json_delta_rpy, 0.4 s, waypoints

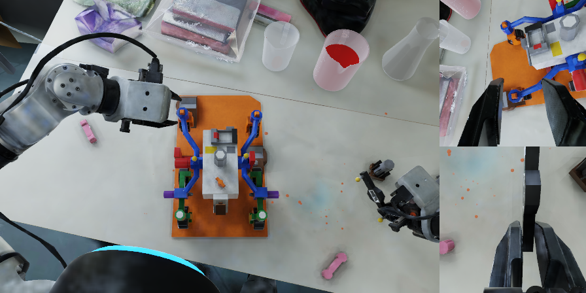R 255 -337 58, 31 41 -86, 66 -74 -11, 9. L 324 71 211, 30 -65 -70, -91 3 -41, 30. Camera 83 -44 682, 37 6 -93, 16 -99 0

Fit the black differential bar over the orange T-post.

{"right": {"position": {"x": 43.8, "y": 108.1, "z": 60.0}, "rotation": {"roll": 26.3, "pitch": -14.8, "yaw": -11.5}, "grip": 0.00}, "left": {"position": {"x": 20.7, "y": -67.6, "z": 20.0}, "rotation": {"roll": 2.1, "pitch": 4.4, "yaw": 20.1}, "grip": 0.37}}
